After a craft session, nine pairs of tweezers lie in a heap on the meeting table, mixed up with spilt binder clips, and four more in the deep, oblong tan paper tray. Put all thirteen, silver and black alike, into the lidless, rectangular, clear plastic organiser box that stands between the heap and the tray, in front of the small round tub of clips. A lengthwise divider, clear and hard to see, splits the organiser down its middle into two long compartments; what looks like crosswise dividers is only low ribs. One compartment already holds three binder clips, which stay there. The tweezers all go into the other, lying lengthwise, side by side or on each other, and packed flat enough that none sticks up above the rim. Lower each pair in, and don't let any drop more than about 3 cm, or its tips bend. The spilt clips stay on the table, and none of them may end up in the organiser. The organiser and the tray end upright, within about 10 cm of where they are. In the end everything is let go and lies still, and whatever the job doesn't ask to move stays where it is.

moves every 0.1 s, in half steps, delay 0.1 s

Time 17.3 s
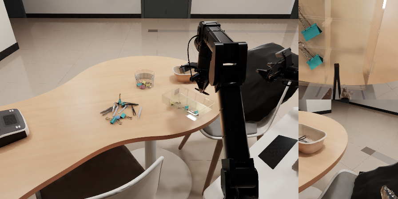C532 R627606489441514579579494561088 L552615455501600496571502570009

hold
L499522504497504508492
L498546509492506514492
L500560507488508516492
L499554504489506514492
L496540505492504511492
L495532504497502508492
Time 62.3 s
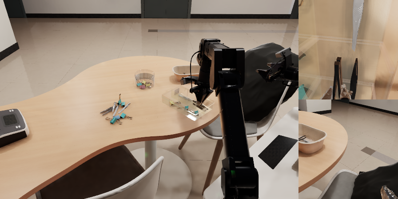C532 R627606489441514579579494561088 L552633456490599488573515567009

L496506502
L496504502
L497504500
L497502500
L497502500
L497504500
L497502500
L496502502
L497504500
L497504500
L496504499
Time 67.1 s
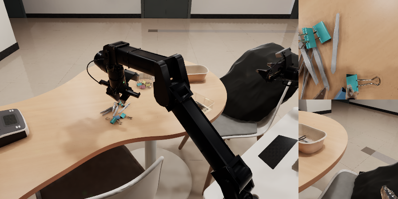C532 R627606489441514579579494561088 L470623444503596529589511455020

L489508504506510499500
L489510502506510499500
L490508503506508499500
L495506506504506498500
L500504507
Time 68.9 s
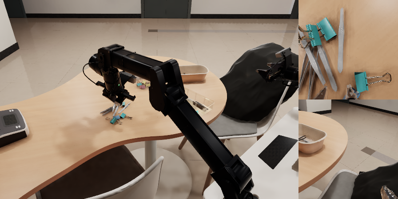C532 R627606489441514579579494561088 L467625444505595531586512450020

hold
L499496504
L499496504
L500496503
L500498503
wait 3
L503512515506500499500
L508528529507500498500
L507534533507500498500
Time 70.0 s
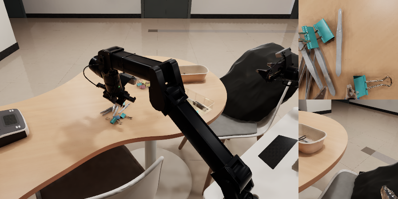C532 R627606489441514579579494561088 L467628445506594533586512450020

L509534537508500496500
L509540524
L505538514
L501528508
L500524507
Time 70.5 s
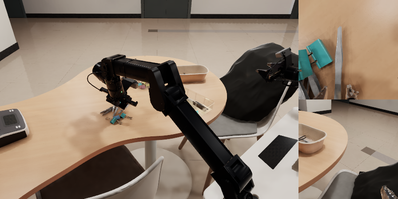C532 R627606489441514579579494561088 L469635450507593536586513450020

L500516503
L502510501
L501510498498500499480
L501510498497500500480
L501510498497500500492
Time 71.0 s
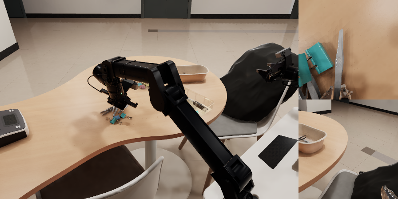C532 R627606489441514579579494561088 L469636451507593537586513450008

L501510498497498500494
L500510497497498500494
L500510497497500500494
L501494496
L500478493
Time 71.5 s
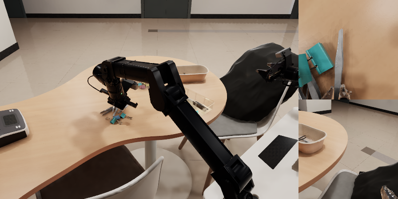C532 R627606489441514579579494561088 L469636451507593537586513450007

L496460482
L492450471
L489446464
L488440463
L494460478
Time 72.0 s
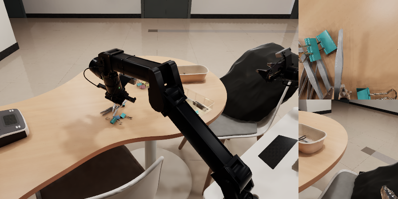C532 R627606489441514579579494561088 L467625446507593536586513450007

L502482491
L504496498
L504498501
L504498501
L504498501
L504498501
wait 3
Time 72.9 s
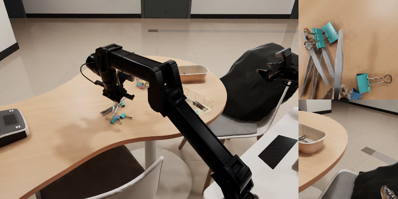C532 R627606489441514579579494561088 L466623445507593536586512450007

hold
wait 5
L525490507497486500494
L552482514494472498494
L564474529493464500494
L563478530493462500494
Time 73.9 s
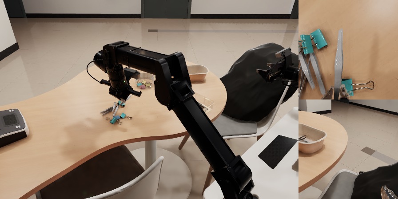C532 R627606489441514579579494561088 L476620447505594533591509460007

L536492515493470500494
L535498514494468501494
L543500516493462502494
L538500516495470504494
L546498522496470502494
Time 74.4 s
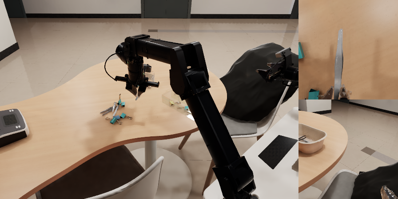C532 R627606489441514579579494561088 L488618451500596528598506479007

L547502518494462501494
L533500513495468504494
L542498517496470502494
L548500519495464504494
L536502512495468504494
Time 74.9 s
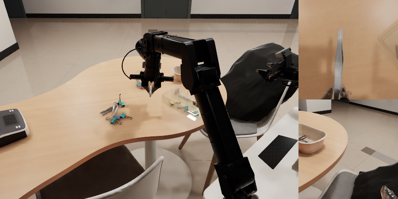C532 R627606489441514579579494561088 L502618456493597523600506504007

L545502514495468504494
L548500516496462505494
L535500514496470505494
L543504516498470503494
L549510515495462504494
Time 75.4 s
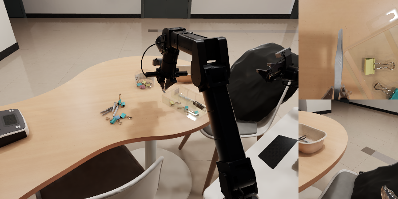C532 R627606489441514579579494561088 L515617461488597519597507524007

L537510511494468505494
L545510514496468505494
L549508515495462506494
L532508511497468508494
L543510510498470506494
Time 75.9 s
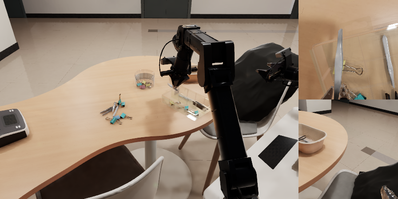C532 R627606489441514579579494561088 L528617465483597514589509544007

L548508516503464510494
L530508510501470508494
L534528508500474507494
L526540509501472508494
L516538509501476508494
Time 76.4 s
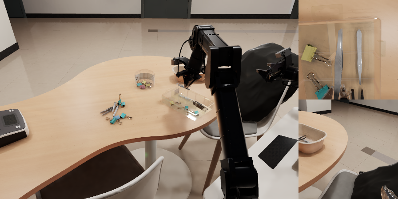C532 R627606489441514579579494561088 L540620468477597511577511563007

L507538508500486507494
L491540506495492506494
L485540503495494506494
L487536500495496506494
L488526503498498506494
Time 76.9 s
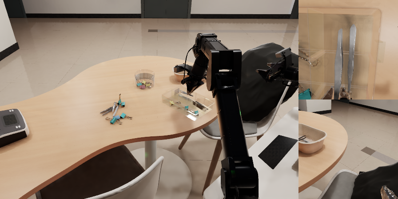C532 R627606489441514579579494561088 L542627469477597508574512566007

L488524503498498506494
L489524502498498506494
L489526502498498506494
L488524503498498506494
L488522503500498507494
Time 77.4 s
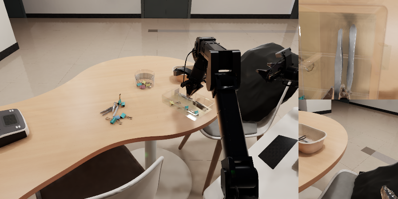C532 R627606489441514579579494561088 L542631469477597507574513566007

L487516500500498507494
L489510502501498506494
L488502503501498506494
L488500503501498506494
L489500502501498506494
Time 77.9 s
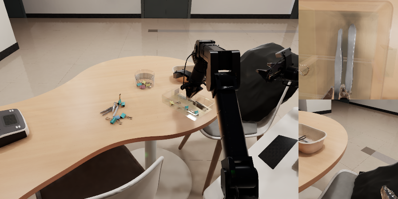C532 R627606489441514579579494561088 L542633469477597507574513566007

L490502500501498506494
L489502502501498506494
L489498502501498506494
L489498502501498506494
L489500502501498506494
L489500502501498506494
L489498502
L489500502501498506494
L489498502501498506514
L488498503501498506508
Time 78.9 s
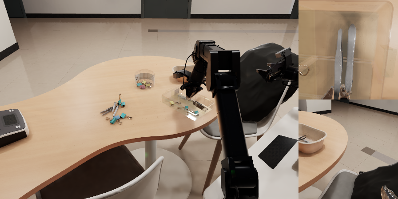C532 R627606489441514579579494561088 L542633469477597507574513566009

L488468499501498506505
L492440494502498507500
L467432477502510504505
L440432467502522501505
L421456472504526501500
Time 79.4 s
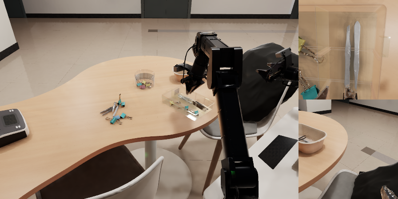C532 R627606489441514579579494561088 L541623466478597509577512563018

L414486477505526504500
L425504480503526502500
L429504484506526502500
L425498483509526502500
L425498483508524503500
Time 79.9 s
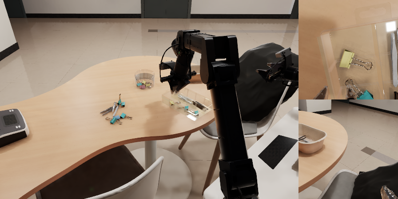C532 R627606489441514579579494561088 L521619458484597517588506546019

L423500482508524503500
L423500482508524503500
L426500481508524503500
L425500480508524506500
L426500479508526506500
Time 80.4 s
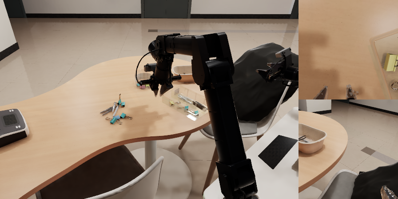C532 R627606489441514579579494561088 L506619452488597524595503532019

L427500480508526503500
L426500479508524503500
L426502479509524504500
L427502480508524506500
L427506480508526506500
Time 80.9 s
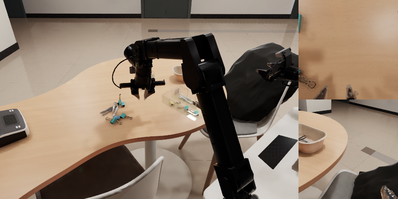C532 R627606489441514579579494561088 L487618444494594533599502513019

L426510479506526505500
L429514478508524503500
L434518477508522503500
L443520482505520504500
L453520486503518502500
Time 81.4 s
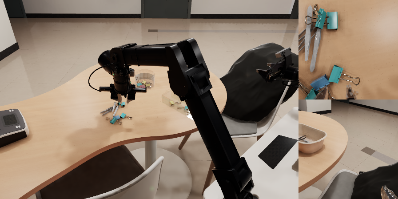C532 R627606489441514579579494561088 L471620439498592540600504497019

L464518488503514502500
L482514494502510501500
L482514497502508501500
L480514497502506501500
L479516494502506501500
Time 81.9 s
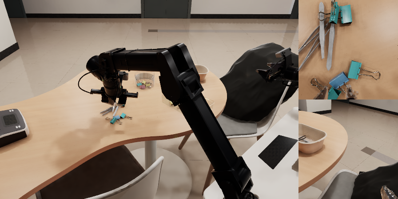C532 R627606489441514579579494561088 L466622437500590543599505489019

L479516491
L482514494500504500500
L484514495501506498500
L484514495503506500500
L485512493
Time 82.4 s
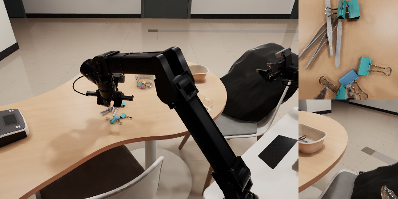C532 R627606489441514579579494561088 L462623435502590544599505485019

L490510497
L494510501
L496510502
L496510502
L496510502
L496510502
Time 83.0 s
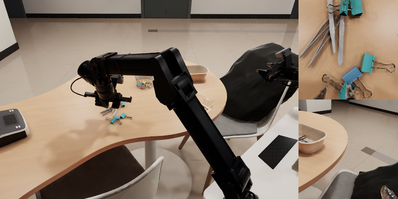C532 R627606489441514579579494561088 L461624435502589545599506484019

L496506502
hold
hold
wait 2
L500516513
L501532526
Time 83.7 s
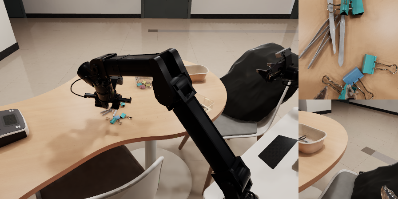C532 R627606489441514579579494561088 L461625435502589545599506484019

L503540532
L503540532
L497534523
L496530515
L495524506
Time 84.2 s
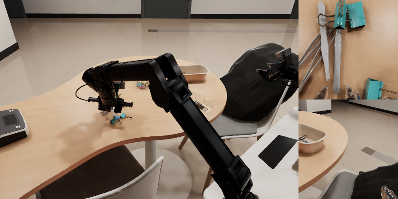C532 R627606489441514579579494561088 L462634442503589545598505483019

L496522502
L498516499
L500510497
L501508496496498499481
L501508496496498499481
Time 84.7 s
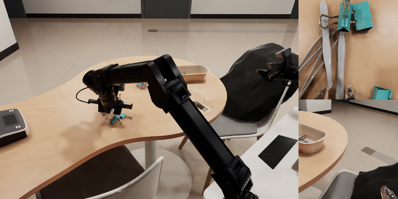C532 R627606489441514579579494561088 L461636443502589546598506484014

L500508493496498499493
L500508493496498499494
L500508493496498499494
L502508494496498499494
L502502491492498501494
L500498487487498500494
L502494481480498503494
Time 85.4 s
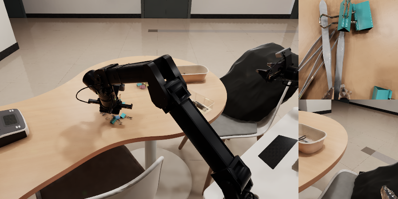C532 R627606489441514579579494561088 L461636443502590545598506484007

L503490480475498503494
L504486478472498504494
L507486475470500503494
L504490468473500502494
L502492464479498501494
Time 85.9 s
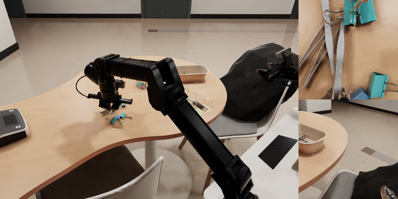C532 R627606489441514579579494561088 L461632440499596529598507483007

L501490466487498500494
L497486468496500499494
L495470471506500499494
L495454476516500499494
L497450488524500498494
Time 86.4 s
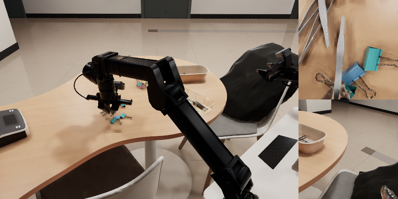C532 R627606489441514579579494561088 L461628433500596526598504483007

L499452494527500498494
L498470499518500499494
L499484502509500502494
L502492501
L504494501
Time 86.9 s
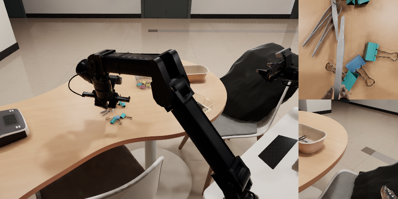C532 R627606489441514579579494561088 L460623432501593537599505484007

L502490501
L502490501
L503490500
L503492500
L502492501
L502492501
L502492501
L503492500
L503492500
L502492501
L500494500
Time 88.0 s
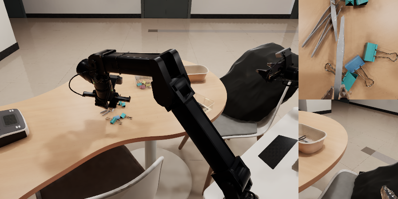C532 R627606489441514579579494561088 L460623432501593538599506484007

L501494498
L501494498
L502496501
L503494500
L501494498
L500496500
L501494498
L501494498
L502496501
L527486511499492494494
L554478521499484492494
L547480518499488494494
L545484520499484494494
L549490518496478492494
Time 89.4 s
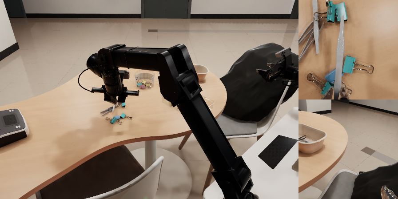C532 R627606489441514579579494561088 L469620436503593538600501491007

L562488525497476490494
L570488531499476492494
L565494527497474490494
L561498526496474492494
L562498525496474492494
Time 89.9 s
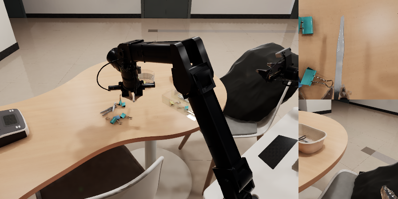C532 R627606489441514579579494561088 L486619443504593536599493507007

L565496527496474492494
L564496529497474490494
L563498526497472490494
L562498525496472492494
L563496526498474493494
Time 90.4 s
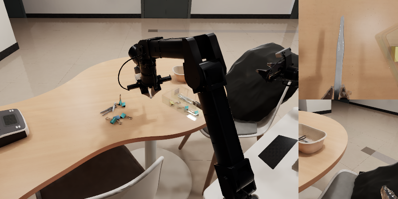C532 R627606489441514579579494561088 L503618451506594534596485525007

L562496527498474493494
L562496527496472492494
L562496527496472492494
L562498527496474492494
L562502525495474494494
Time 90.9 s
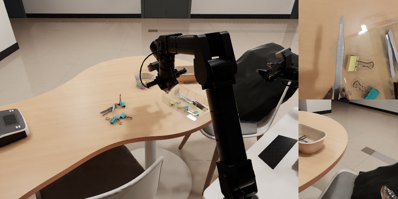C532 R627606489441514579579494561088 L520617458507594534589479541007

L562506525493472492494
L563506526493472492494
L562504525493472492494
L560504523493474492494
L559516522493472492494
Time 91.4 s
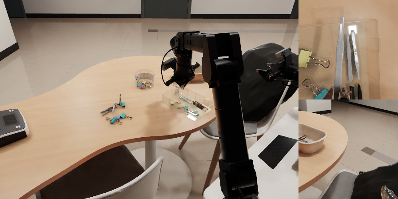C532 R627606489441514579579494561088 L537617466507594533578474557007

L553526520493474492494
L542526517494476495494
L520530510498484499494
L501534506500492503494
L493534502
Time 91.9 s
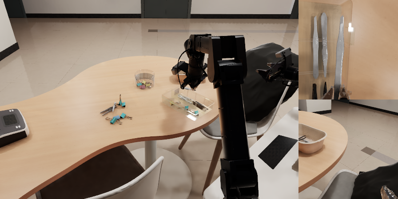C532 R627606489441514579579494561088 L547623469509595530570472566007

L492526504
L493524502
L492522501
L493520500
L491522498
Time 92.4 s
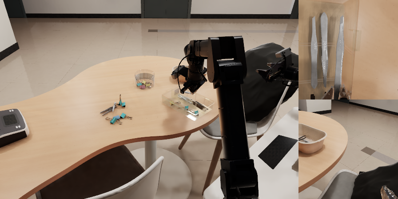C532 R627606489441514579579494561088 L547628470508595531570472566007

L491522498
L491520498
L490512500
L490508500
L491506498
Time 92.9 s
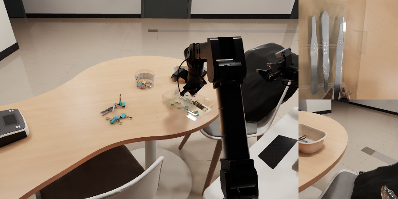C532 R627606489441514579579494561088 L547630470508595531570472566007

L493504500
L493506500
L491506498
L491506498
L491506498
L491506498
L491506498
L494504498
L494504498
L494504498
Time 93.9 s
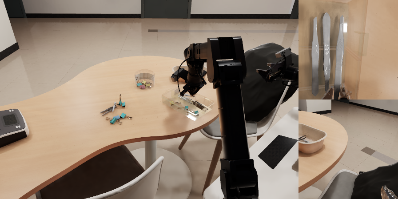C532 R627606489441514579579494561088 L546630470507595531570473566007

L496504499
L496504499
L497504498
L497502498
L496502499
L497504498
L497504498
hold
L497502498
L497502498
L497502498
hold
L497502498497498500514
L498502499497498500508
L499474494499500502505
L498442493
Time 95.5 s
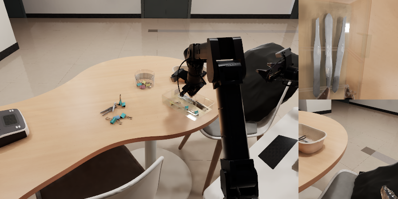C532 R627606489441514579579494561088 L546630469507595530569474567015

L473436487502510507505
L449442478506516512505
L441460478504518511500
L439478478503518512500
L437490477503522512500
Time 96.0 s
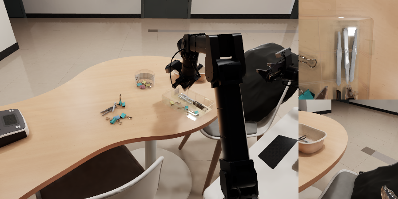C532 R627606489441514579579494561088 L535620466503595532576477561019

L436494479506522512500
L431492482506522512500
L429490484507522513500
L434492485507522513500
L434490485506522512500
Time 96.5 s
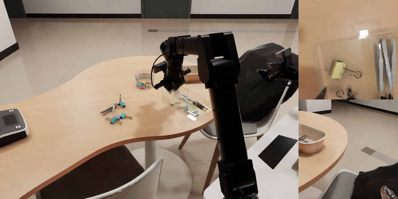C532 R627606489441514579579494561088 L519620460500594533586483548019

L434490485506522512500
L435492483506522512500
L434492485507522513500
L432490483507524513500
L434490485506522512500
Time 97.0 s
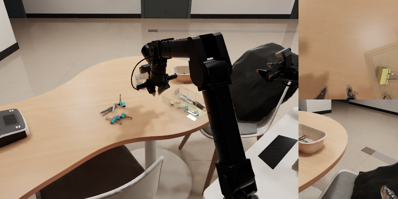C532 R627606489441514579579494561088 L502621455497593536593490535019

L434490485505522514500
L433492486505522514500
L435498486503522512500
L432500483503522512500
L432500483505522514500
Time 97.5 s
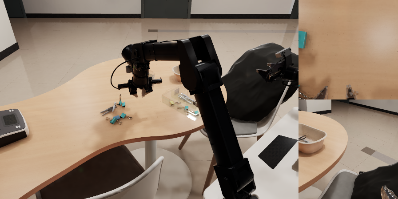C532 R627606489441514579579494561088 L485620450492592539598499521019

L435500483503522512500
L438502488504520511500
L447502490503520510500
L459504491503518510500
L468502493502514507500
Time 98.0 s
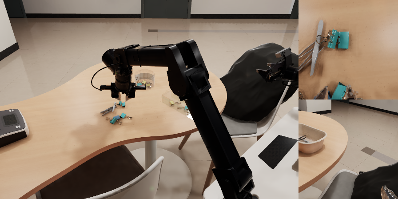C532 R627606489441514579579494561088 L470621445489591541599508508019

L484498501503510502500
L488498503503508502500
L487500500503508502500
L486502499503508502500
L484500498503506502500
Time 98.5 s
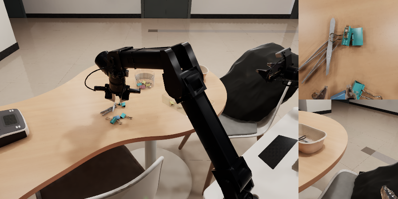C532 R627606489441514579579494561088 L466622444489590542599511503019

L484498501503506502500
L488498503503506502500
L489498502503506502500
L492498501503506502500
L496498505
